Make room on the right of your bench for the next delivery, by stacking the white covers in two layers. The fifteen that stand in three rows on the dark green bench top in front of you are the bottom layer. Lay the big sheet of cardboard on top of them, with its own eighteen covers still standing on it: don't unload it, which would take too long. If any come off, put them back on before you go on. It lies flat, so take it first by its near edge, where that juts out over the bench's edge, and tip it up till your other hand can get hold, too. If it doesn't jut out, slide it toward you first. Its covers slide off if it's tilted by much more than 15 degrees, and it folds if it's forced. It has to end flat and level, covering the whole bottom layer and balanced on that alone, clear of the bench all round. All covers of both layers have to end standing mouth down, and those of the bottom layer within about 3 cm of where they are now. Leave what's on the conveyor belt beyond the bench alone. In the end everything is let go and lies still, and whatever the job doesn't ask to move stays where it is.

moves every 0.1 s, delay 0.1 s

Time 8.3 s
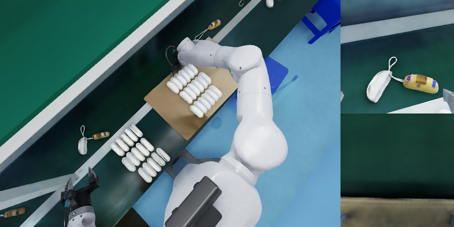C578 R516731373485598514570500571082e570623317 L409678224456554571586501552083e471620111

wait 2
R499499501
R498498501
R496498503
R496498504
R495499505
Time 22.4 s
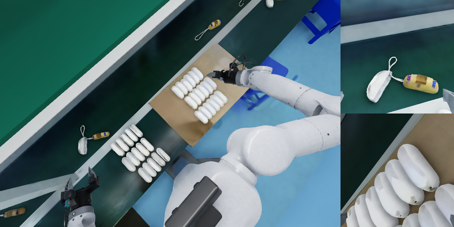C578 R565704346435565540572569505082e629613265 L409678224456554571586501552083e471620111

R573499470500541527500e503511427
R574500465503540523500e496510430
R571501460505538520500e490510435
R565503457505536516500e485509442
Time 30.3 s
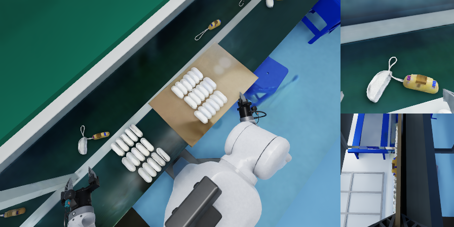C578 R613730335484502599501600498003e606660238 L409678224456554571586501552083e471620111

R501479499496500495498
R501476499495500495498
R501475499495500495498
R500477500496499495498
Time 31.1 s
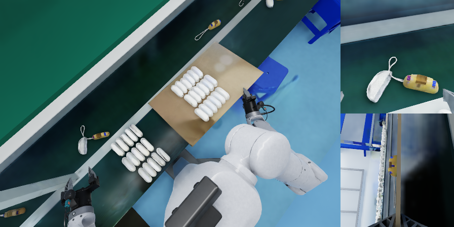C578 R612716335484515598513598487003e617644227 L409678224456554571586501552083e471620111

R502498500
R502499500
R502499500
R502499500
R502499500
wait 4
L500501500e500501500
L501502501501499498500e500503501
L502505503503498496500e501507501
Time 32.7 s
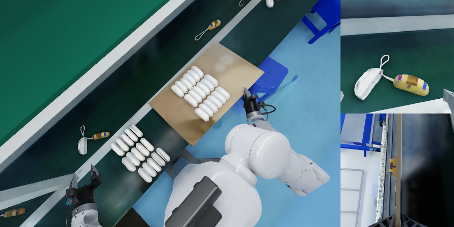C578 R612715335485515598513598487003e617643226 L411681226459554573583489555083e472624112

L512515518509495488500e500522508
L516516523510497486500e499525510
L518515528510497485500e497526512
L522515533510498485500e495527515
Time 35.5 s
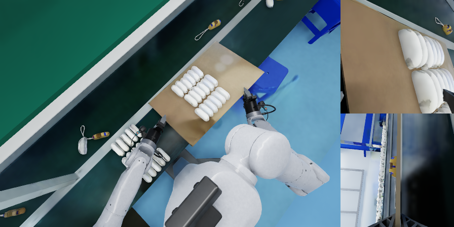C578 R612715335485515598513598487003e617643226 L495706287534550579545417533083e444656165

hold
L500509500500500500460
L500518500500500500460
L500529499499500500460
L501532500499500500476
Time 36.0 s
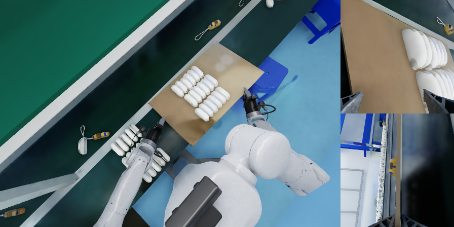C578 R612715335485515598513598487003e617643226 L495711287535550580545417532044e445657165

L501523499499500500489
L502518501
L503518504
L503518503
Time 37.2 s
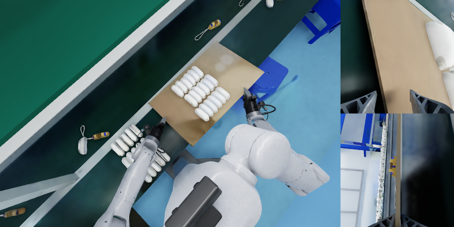C578 R612715335485515598513598487003e617643226 L497725292535550579545417533027e450663173

L502501505
L501501503
hold
hold
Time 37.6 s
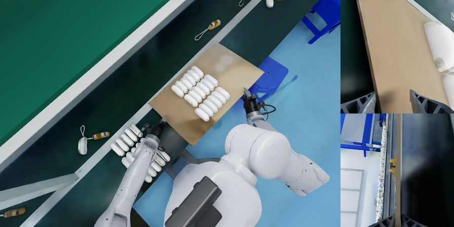C578 R612715335485515598513598487003e617643226 L498725294535550579545417533027e450663174

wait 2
L500500500500500500495
L500500500500500500495
L500500500500500500493
L501500500500500500493
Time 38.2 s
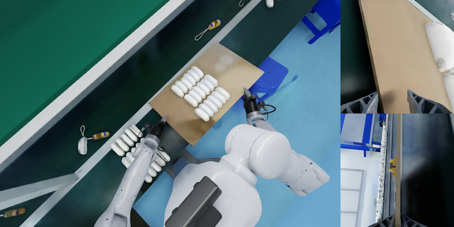C578 R612715335485515598513598487003e617643226 L498726294535550579545417533022e450663174

L501500500501500500493
L501499500501500500493
L501499500500500499494
L501499500500500499495
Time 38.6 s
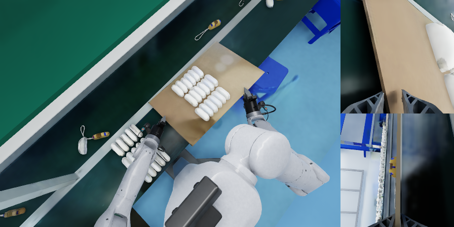C578 R613715335485515598513598487003e617643226 L498726294534550579545417533013e450663174

L501499500500500500495
L501500500500500500495
L501499500500500500495
L500500500500500500507
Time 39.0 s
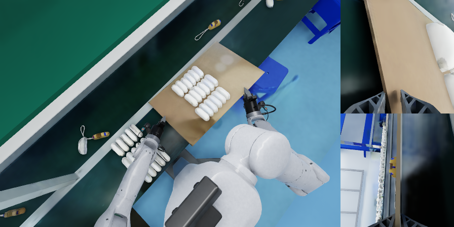C578 R613715335485515598513598487003e617643226 L498726294534550579545417533012e450663174

hold
hold
hold
R500499500501500501498 L501495500
R500497500503500503498 L501490500501500499500
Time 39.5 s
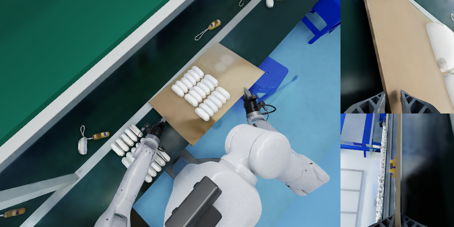C578 R613715335485515598513598487003e617644226 L498725294534550579545417533012e450663174

R500496500504500505498 L500486500
R499496500505500505498 L500485500
R500497499505500504498 L501486500501500499500
R499499499503500503498 L500489501
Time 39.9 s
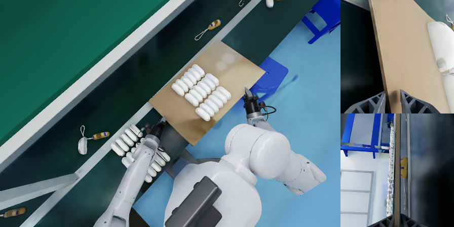C578 R613713335484508598507599493003e616645226 L498721293535549580544416532012e449662172

R499499500502500503498 L500490500
R499498500503500503498 L500490500501500500500
R499498500503500503498 L500490501
R499498500503500503498 L500491500
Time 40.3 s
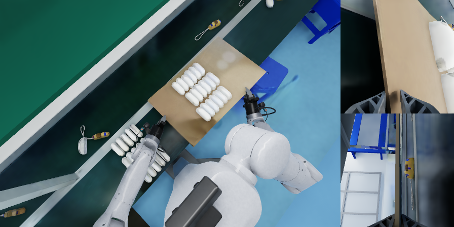C578 R613713335484504599504600497003e615647227 L498717293535548580544416532011e449662171

R499498500503499503498 L500491500501500499500
R499499500502500503498 L500492501
L500495501
R499499500502500502498 L500495501
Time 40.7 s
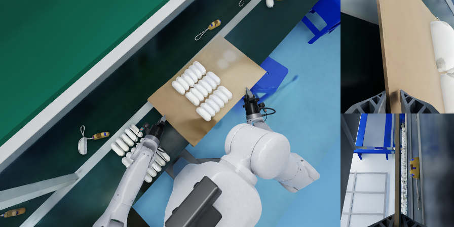C578 R614712334484501599501600499003e614648227 L498715293535547581543415531011e448661171

R499498500 L500495500
R499499500502499502498 L500494500
R499499500 L500495500
R498499500501500501498 L499494501501500499500
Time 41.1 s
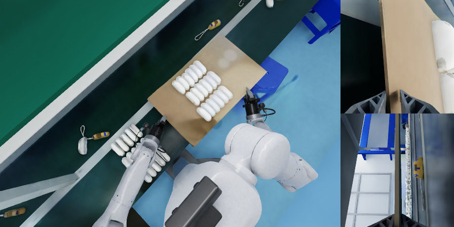C578 R614712334484498599498600502003e614649228 L499713293535547581543415531011e448661170

R498498501502500501498 L499494501
R498498500502500502498 L499495501
R499499500 L500495500
R499499500501499502498 L500495500
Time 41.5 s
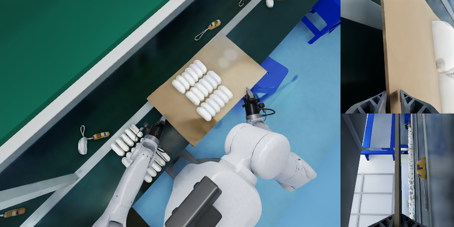C578 R614711334484496599497600503003e613650228 L499711293536546581542415530011e447660170

R499498500502499502498 L500495500
L499495501
R499499501502500502497 L499495501
R499499500 L500496500
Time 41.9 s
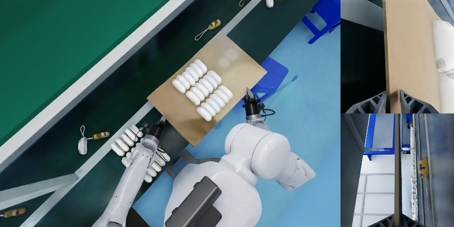C578 R614711334484494599495600505003e613650228 L499710293536546581542415530011e447660170

L500497500
hold
hold
hold
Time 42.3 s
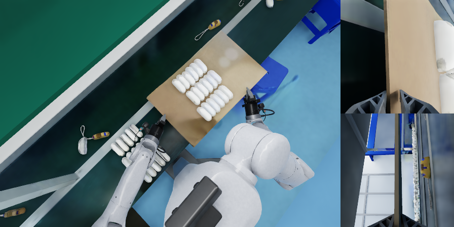C578 R614711334484493599494600506003e613651229 L499709293536546581542415530011e447660169

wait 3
R496500497500499500497 L496499497501499500500
R492500493500497500497 L493499493
R489500490500497500497 L490501491
R489500490500497500497 L489500491
R488500490500497500497 L489500490
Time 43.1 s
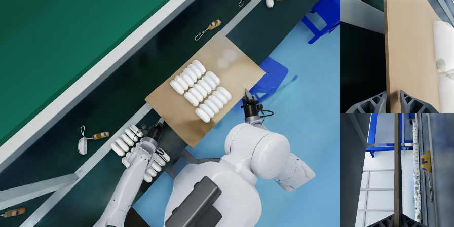C578 R610710331481493598494600506003e613650227 L495709290535546582542414530011e446658166

R490500491500497500497 L491499491
R490500492500497500497 L490499491
R488500492500497499497 L489499491
R487500492500496499497 L488500490
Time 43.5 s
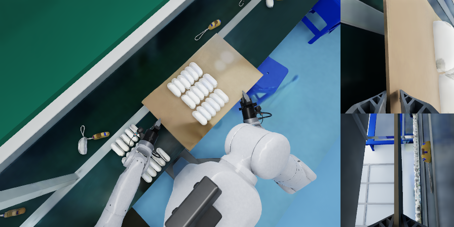C578 R606710328477493597494600506003e613650226 L491709287535546582542414530011e444656163

R488500491500496500497 L489500490500499500500
R488500491500497500497 L489500490
R487500492500497500497 L488500491
R487500492500497500497 L488499491
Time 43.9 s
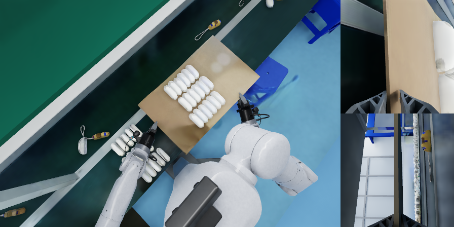C578 R601710325473493596494600506003e613649225 L487709283534546582542414530011e443653159

R492500494 L493499494
R492500494500498500497 L493500494
R490500493500497500497 L491499492500499499500
R487500492500496500497 L488500491
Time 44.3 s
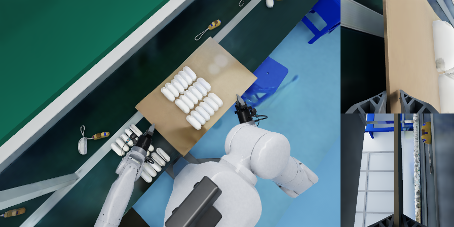C578 R597710323469492595494600506003e613648224 L483709279534546582541414530011e442650156

R487500492501497500497 L488500491
R487500492501497500497 L488500491
R486500492500497500497 L488500490
R486499492500496500497 L488500490
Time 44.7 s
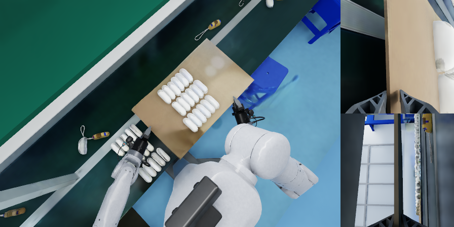C578 R592710320465492593494600507003e613648223 L478709276534545582541414530011e441648153

R492500494 L493500494
R493500494500498500497 L493500494500499500500
R490500492500497499497 L491500492
R487500490500497499497 L489500490
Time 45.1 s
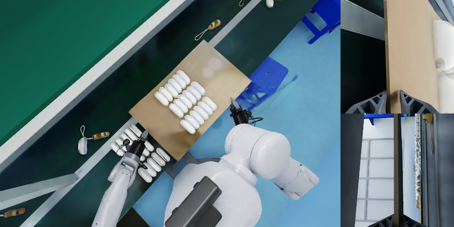C578 R588710317461492592494600506003e613647222 L475709272533545583541414531011e440645150

R488500489500497500497 L489499490
R488500489500496500497 L489500489
R488500489500496500497 L489500490500499500500
R488500490500497500497 L489500490
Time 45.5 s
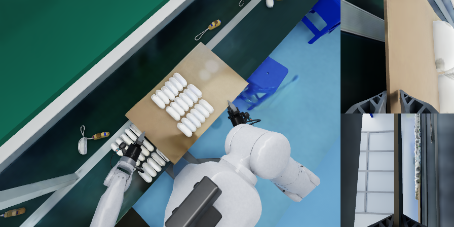C578 R584710313457492590494600506003e613647221 L470709268533545583541414531011e439642147

R488500489500497500497 L489500490
R488500488500496500497 L489500489
R488500488500496500497 L489501489
R489500488500497500497 L489501489500499501500
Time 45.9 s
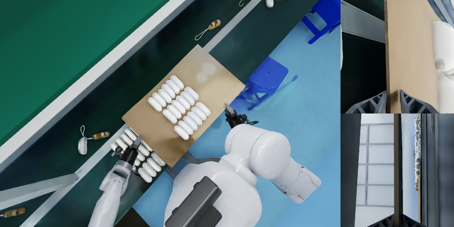C578 R580711310454492588494600506003e613646220 L467709265532545583541414531011e439639144

R489500488500497500497 L489500489
R489500488500496500497 L490500489
R489499488500496500497 L490500490
R489500488500497499497e497499493 L490501489
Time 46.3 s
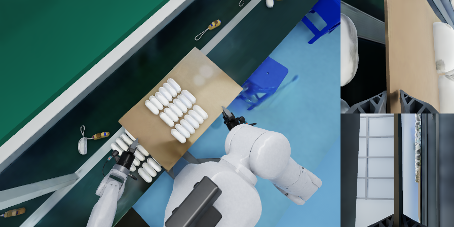C578 R576711306450492586494600506003e613645219 L463709261531545584541414531011e439636142

R489500488501497500497e496500493 L489500489
R489500488501497500497 L490500489
R488500488500496500497 L489501489
R488500488500496500497 L489501488
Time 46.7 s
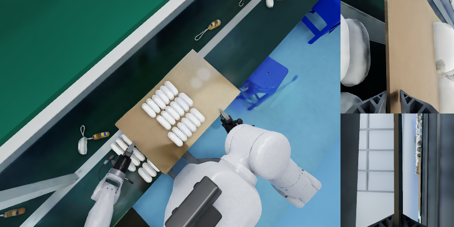C578 R571711301446491583494600506003e612645217 L458709256531545584541414531011e439633139

R489500488500497500497 L490500489500499501500
R489500488500497500497 L490501489
R489499488500497500497 L490500489
R489499488500496500497 L489501489
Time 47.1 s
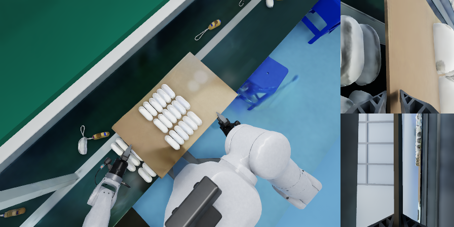C578 R567711297442491581494600506003e612645217 L454709251530545584541414531011e439630137

R489500487500496500497 L489501489
R488500487500497500497e496500493 L489501489
R488499488500497500497e495500492 L489500489
R489499488500497500497 L490500489
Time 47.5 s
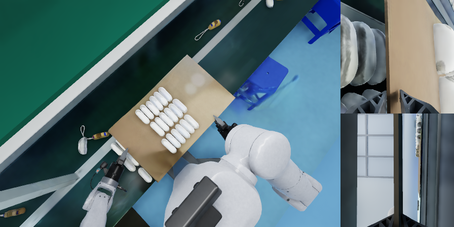C578 R562711292438492578494600506003e611644215 L449709247530545584541414531011e439627136

R490500489501496500497 L491500489500499501500
R489500488500496500497 L490501489
R489501488500497499497 L490501489
R489500488500497499497 L489501488
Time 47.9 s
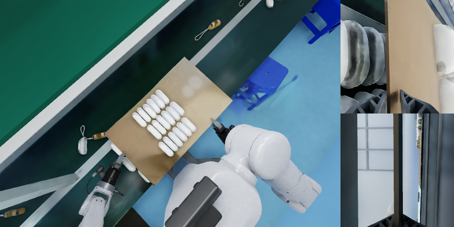C578 R559711288435491576494600506003e611644214 L446709244529545584542415531011e439625134

R489500488500497500497 L489501488
R489500488500496500497 L490501488
R489499488500496500497 L489501488
R489499488500497500497 L490501489
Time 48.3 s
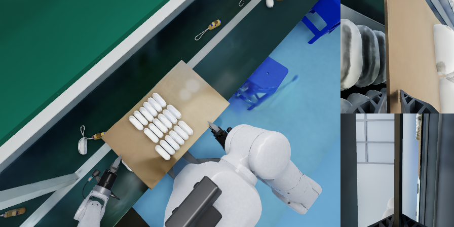C578 R555711284432492573494600506003e610644214 L442708239529545584542415531011e439623133

R489499488501497500497 L490501489
R489500487501497500497 L489501488
R489500487500496500497 L489501488500499501500
R489500488500496500497 L489502488
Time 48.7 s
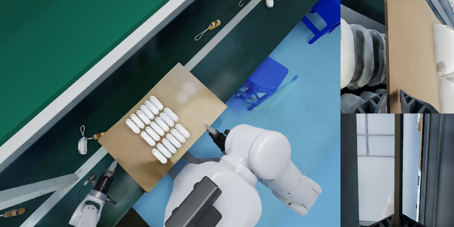C578 R550711280429491570494600506003e610644213 L438708235529545585542415531011e440622133

R489500488500497500497e496500495 L490502488
R489499488500497500497e496500494 L490502488
R489499489500497500497 L490501488
R489500488500497500497 L490501488
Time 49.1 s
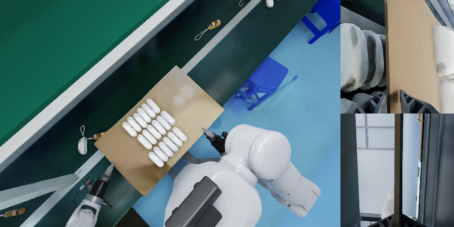C578 R546711275426491566494600506003e609644212 L434708231528545585542415531011e440620132

R489500488500496500497 L490502488
R489500488500496500497 L490502488499499501500
R489499488500497500497 L489501488
R488499488500497500497 L489501488
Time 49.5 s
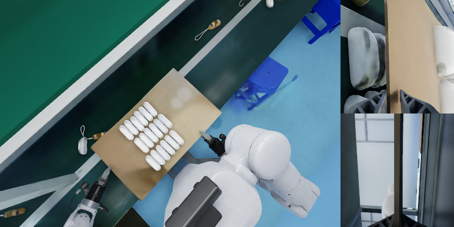C578 R542711271423492563494600506003e609644211 L430709227527545585542415532011e440619131

R488500487500496500497 L489501488
R489500488500496500497 L490501489
R489500488501497500497 L490501489
R489499488501497500497 L489501488
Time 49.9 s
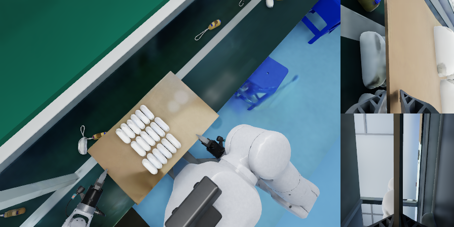C578 R538711266420492559494600506003e609644211 L426709222527545585542415532011e440619131

R488499487500496500497 L489501488500499500500
R488499488500496500497 L489501488
R489499487500497500497 L489501488
R489500487500497500497 L489502488
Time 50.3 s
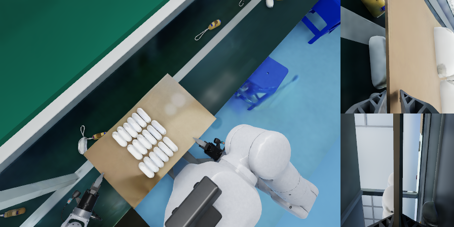C578 R533711261417492555494600506003e608644211 L421708217526545585542415532011e440619131

R489500488500497500497 L490501489
R489500489500497500497 L490501490
R489499489500496500497 L489501489500499501500
R488499488501496500497 L489501489
